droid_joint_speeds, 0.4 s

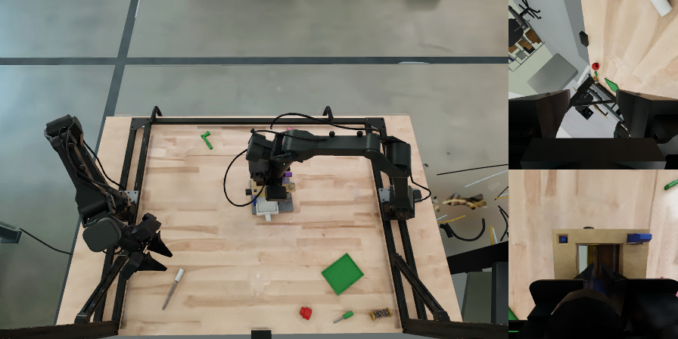R joints -12 116 97 -57 -4 -15, 77 -23 116, -2 25 -97, 100 7 0, 8. L joints -60 39 19 -11 -28 -64, -182 265 163, -43 -79 -44, 74 -3 -67, 51. Camera -302 28 1027, 42 -1 -91, 0 -100 1

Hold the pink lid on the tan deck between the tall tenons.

[0.00, -0.01, 0.17, -0.17, 0.00, 0.00, 0.90, 0.00, 0.00, 0.00, 0.00, 0.00, 0.00, 0.35]
